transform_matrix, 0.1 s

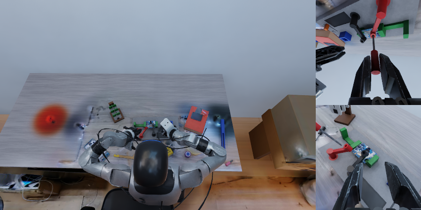R 299 -21 111, 61 60 -52, 73 -68 7, 32. L 264 99 134, 58 -40 -71, 43 89 -14, 12. Camera -99 -28 1049, 50 3 -87, 2 -100 -2
right matrix: 0.307 0.727 0.614 0.299 0.421 -0.682 0.598 -0.021 0.854 0.075 -0.515 0.111; gripper: 0.032
left matrix: -0.690 0.432 0.581 0.264 0.224 0.891 -0.396 0.099 -0.688 -0.143 -0.711 0.134; gripper: 0.012

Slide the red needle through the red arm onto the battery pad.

right matrix: 0.307 0.728 0.614 0.299 0.421 -0.682 0.598 -0.021 0.854 0.075 -0.515 0.111
left matrix: -0.686 0.434 0.584 0.266 0.225 0.890 -0.398 0.100 -0.692 -0.141 -0.708 0.136; gripper: 0.000
